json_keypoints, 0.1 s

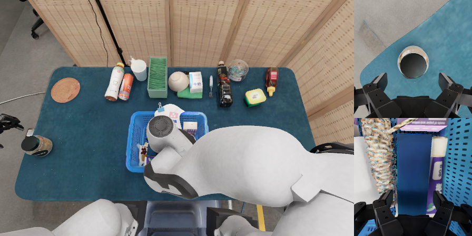R 306 93 61, 0 8 -100, -100 -1 0, 68. L 282 679 174, 0 0 -100, 84 -54 0, 85. Camera 146 7 839, 38 3 -92, 9 -100 0
{"right": {"points": [305.9, 83.0, 181.0, 350.0, 93.6, 61.6, 262.0, 92.7, 61.4]}, "left": {"points": [281.8, 679.5, 294.2, 325.9, 650.4, 174.4, 237.9, 707.6, 174.0]}}

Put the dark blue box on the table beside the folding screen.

{"right": {"points": [307.2, 86.9, 170.7, 350.8, 96.9, 51.0, 262.8, 97.4, 51.3]}, "left": {"points": [281.2, 678.6, 294.3, 325.4, 649.3, 174.5, 237.3, 706.5, 174.1]}}
